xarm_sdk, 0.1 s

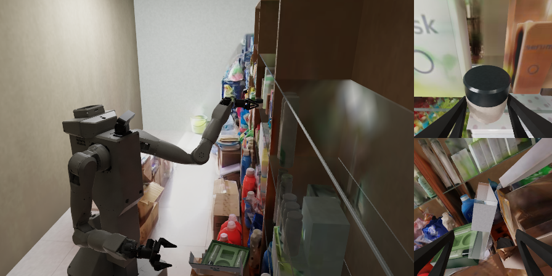R 599 -272 514, 95 30 2, 28 -85 -44, 89. L 581 822 988, 91 41 -5, 41 -91 -1, 57. Base. Head 23 28. Camera 1302 -1218 1518, -45 82 -34, 88 48 0
right.set_servo_cartesian([599.2, -272.1, 513.6, -87.0, -64.0, -75.1])
right.set_gripper_position(836)
left.set_servo_cartesian([580.6, 821.6, 988.0, -167.0, -87.1, 11.2])
left.set_gripper_position(535)
base.move(0.0, 0.0, 0.0)
head.move(23.4, 27.9)

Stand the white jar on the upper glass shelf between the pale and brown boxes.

right.set_servo_cartesian([599.2, -271.9, 513.4, -87.1, -64.0, -75.0])
right.set_gripper_position(850)
left.set_servo_cartesian([618.8, 830.1, 984.9, -183.1, -86.3, 26.1])
left.set_gripper_position(475)
